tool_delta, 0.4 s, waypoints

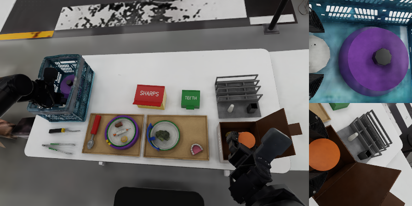R 200 705 153, 24 79 57, 78 19 -59, 55. L -598 827 399, -16 97 20, 99 17 -2, 78. Camera 858, -15 90 41, 99 16 0

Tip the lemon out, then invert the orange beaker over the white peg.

R500500500500500500485 L501498498500501500509
